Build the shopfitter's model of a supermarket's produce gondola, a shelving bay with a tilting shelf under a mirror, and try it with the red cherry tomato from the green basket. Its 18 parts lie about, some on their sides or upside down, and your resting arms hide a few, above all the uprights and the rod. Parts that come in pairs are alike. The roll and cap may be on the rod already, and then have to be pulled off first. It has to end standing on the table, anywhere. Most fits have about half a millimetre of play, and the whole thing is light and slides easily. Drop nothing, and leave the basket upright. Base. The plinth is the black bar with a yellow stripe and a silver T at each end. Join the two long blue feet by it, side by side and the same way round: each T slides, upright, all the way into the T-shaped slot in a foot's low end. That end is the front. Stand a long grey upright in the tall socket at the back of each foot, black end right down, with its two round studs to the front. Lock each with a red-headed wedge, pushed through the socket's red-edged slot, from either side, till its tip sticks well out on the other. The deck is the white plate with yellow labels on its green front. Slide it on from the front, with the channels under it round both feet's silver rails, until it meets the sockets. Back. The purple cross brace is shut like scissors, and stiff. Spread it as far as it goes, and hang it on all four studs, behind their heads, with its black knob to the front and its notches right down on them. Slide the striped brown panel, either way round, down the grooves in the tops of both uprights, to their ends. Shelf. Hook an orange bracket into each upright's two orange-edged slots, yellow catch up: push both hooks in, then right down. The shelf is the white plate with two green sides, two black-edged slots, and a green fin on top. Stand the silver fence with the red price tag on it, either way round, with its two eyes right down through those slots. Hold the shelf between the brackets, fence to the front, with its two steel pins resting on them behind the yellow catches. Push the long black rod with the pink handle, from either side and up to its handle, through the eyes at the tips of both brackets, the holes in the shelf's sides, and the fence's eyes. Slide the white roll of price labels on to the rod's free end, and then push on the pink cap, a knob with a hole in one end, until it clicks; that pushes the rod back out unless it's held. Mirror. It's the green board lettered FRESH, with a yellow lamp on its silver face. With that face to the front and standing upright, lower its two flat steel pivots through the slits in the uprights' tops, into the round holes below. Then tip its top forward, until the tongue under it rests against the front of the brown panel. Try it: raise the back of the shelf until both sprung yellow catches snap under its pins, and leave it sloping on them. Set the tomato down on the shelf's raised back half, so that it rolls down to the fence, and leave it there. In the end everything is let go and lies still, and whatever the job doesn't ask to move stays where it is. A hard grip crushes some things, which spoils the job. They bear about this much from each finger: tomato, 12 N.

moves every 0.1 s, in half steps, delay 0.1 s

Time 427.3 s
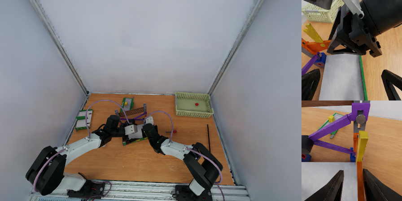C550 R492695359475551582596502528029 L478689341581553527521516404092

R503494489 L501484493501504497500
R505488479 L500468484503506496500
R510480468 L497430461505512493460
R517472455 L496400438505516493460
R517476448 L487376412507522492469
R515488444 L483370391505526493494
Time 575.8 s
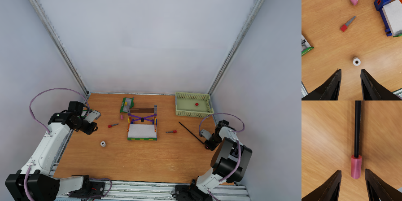C550 R598716328497600501578501563036 L413675340516594530589499455030

R465400485492566502505
R462400480490584503500
R463410474488596504500
R470432469487604505500
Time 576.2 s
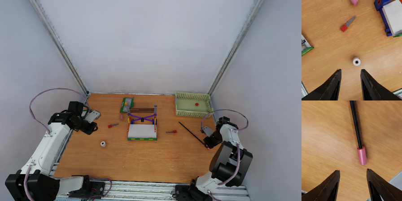C550 R594706326496600499592504540041 L413675340516594530589499455030

R471448468485608506500
R474452473487608505500
R477450478488608502500
R480448479488608502500
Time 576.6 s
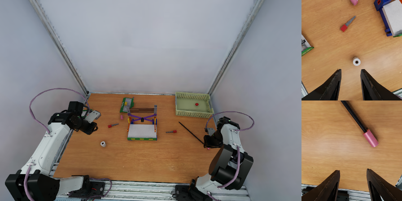C550 R590702320490599492599509487041 L413675340516594530589499455030

R481446481487610500500
R481448478486610499500
R481448476484610500500
R482448475481610499500
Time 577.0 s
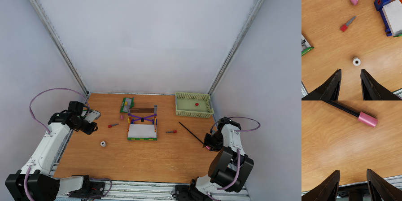C550 R587699317485598490585508447041 L413675340516594530589499455030

R482448475480610497500
R482448475478610498500
R480450475478610496500
R480448472476608497500
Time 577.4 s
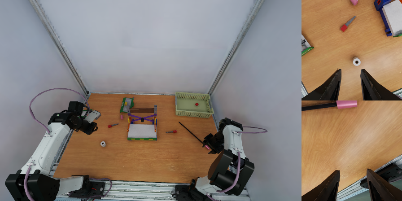C550 R584695314479597488550500413041 L413675340516594530589499455030

R480450472473608496500
R481450474471608497500
R481452474470608495500
R496470493478604493500
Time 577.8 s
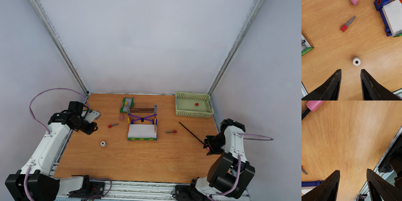C550 R581691310474596487504488401041 L413675340516594530589499455030

R512490510485600490500
R547526545500596487500
R576560575514592484500
R597588589522586481500
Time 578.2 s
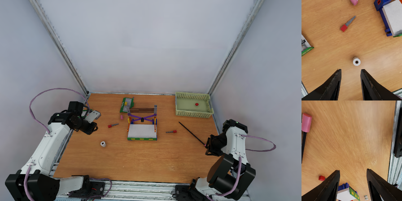C550 R582692312472596494460483410041 L413675340516594530589499455030

R606602593526580481500
R589588582525562482500
R571574569523546483500
R544548549517528489500
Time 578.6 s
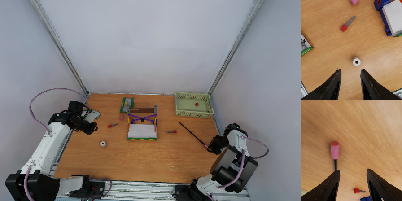C550 R595708323479597511429493429041 L413675340516594530589499455030

R529534532511518492500
R519516519508512494500
R513506511504508495500
R509502504503508496500
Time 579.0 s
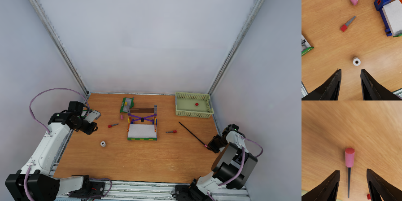C550 R597713326483597517426499433041 L413675340516594530589499455030

R508500502502506499500
R504500500
R504498500
hold
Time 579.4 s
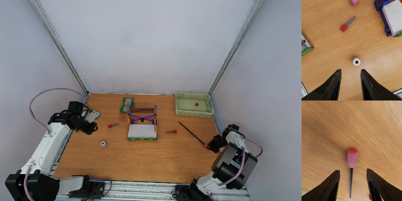C550 R598713327483597518425499434041 L413675340516594530589499455030

hold
hold
R501514502
R497526504
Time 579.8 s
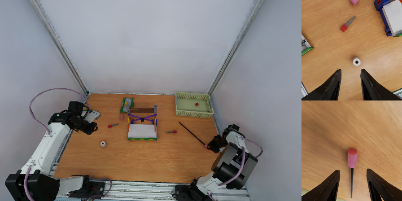C550 R598713327484597518424499435041 L413675340516594530589499455030

R498534505
R496530505
R499524507
R499520507
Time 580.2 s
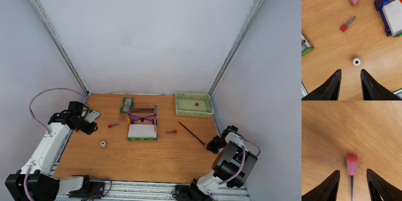C550 R598717327484597518423499436041 L413675340516594530589499455030

R497520506
R496524505
R494522506
R495522507
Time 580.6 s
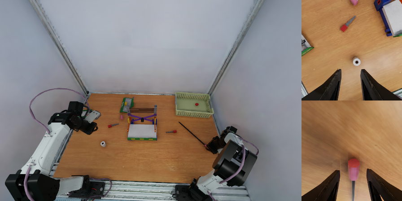C550 R598720327484597518423499437041 L413675340516594530589499455030

R494516506
R494512506
R491506505
R491504505
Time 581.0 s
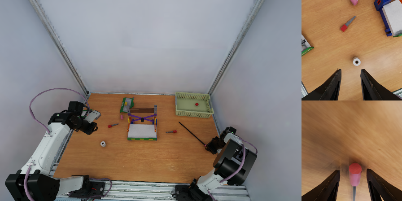C550 R599721327484597519422500437041 L413675340516594530589499455030

R490506503
R492506502
R492504502
R496504500
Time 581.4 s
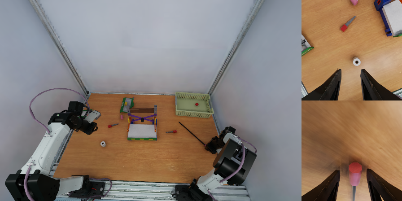C550 R598722328484597519423500436041 L413675340516594530589499455030

hold
hold
hold
hold
R502500499499502498460
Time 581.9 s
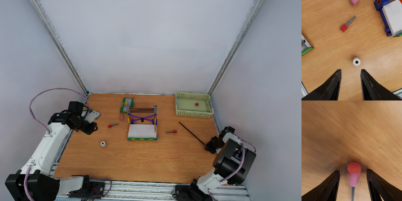C550 R598722328484597518423499436041 L413675340516594530589499455030

R502500499499502498460
R502500499499502498476
R500498500500502500485
R500498500500502500485
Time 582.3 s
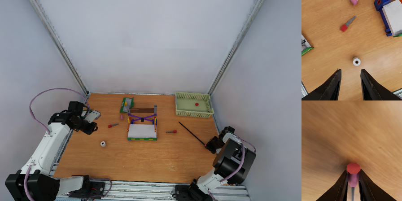C550 R597722328484597518423499436015 L413675340516594530589499455030

R500498500500500500485
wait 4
R500486500 L522494507503504496500
R500474500 L542490516506508490500
R500454500 L585476527513516477540
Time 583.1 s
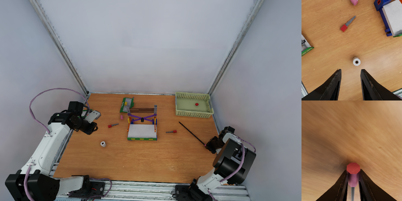C550 R597722328484597518423499436016 L415675340517594530589499454030

R500436500 L624462540518524465540
R505424504 L656446541520530453540
R508420511504500495490 L674434536521532446524
R498434513511494494490 L680428519516536441518
